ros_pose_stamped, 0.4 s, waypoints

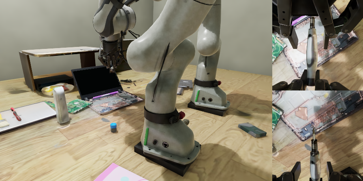R 422 88 250, -29 29 -91, -71 -71 0, 50. L 376 131 243, 21 -23 -95, -71 -70 1, 17. Camera -290 772 437, 58 -74 -32, -79 -62 0
right_pose: {position: {x: 0.4223, y: 0.0883, z: 0.2500}, orientation: {x: -0.903, y: 0.373, z: 0.195, w: 0.081}}
right_gripper: {position: 0.0499}
left_pose: {position: {x: 0.3765, y: 0.1311, z: 0.2434}, orientation: {x: 0.912, y: -0.380, z: 0.142, w: 0.067}}
left_gripper: {position: 0.0169}

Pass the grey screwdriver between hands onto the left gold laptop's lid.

right_pose: {position: {x: 0.4269, y: 0.0798, z: 0.2609}, orientation: {x: -0.903, y: 0.373, z: 0.198, w: 0.083}}
right_gripper: {position: 0.0503}
left_pose: {position: {x: 0.3772, y: 0.1479, z: 0.2391}, orientation: {x: 0.912, y: -0.378, z: 0.144, w: 0.065}}
left_gripper: {position: 0.0001}
